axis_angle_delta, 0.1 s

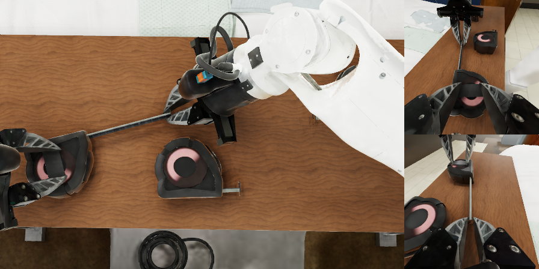R 332 52 15, -19 68 -71, 96 28 0, 14. L 251 215 46, 19 -65 -73, -96 -27 -1, 36. Camera 142 5 860, 19 1 -98, 1 -100 -1

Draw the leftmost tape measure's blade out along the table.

right position: 0.7 -2.4 0.0; rotation: -0.42 0.67 -0.62 0.4; gripper: 0.0
left position: -0.2 0.2 -0.5; rotation: 0.60 0.72 0.36 0.8; gripper: 3.7
